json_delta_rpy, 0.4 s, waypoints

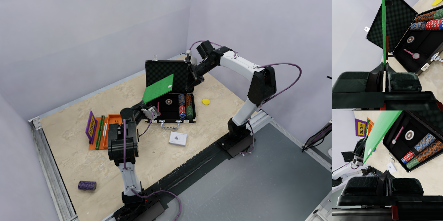R 298 -193 228, 37 63 -69, 2 -75 -67, 0. L 389 25 157, 47 -88 -3, -54 -26 -80, 5. Camera -248 336 980, 50 -36 -78, -58 -82 1

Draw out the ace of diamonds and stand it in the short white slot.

{"right": {"position": {"x": 14.4, "y": 20.4, "z": 45.0}, "rotation": {"roll": 14.3, "pitch": -2.4, "yaw": -3.9}}, "left": {"position": {"x": 2.9, "y": 4.1, "z": 60.0}, "rotation": {"roll": -15.3, "pitch": 4.6, "yaw": 0.5}, "grip": 0.00}}
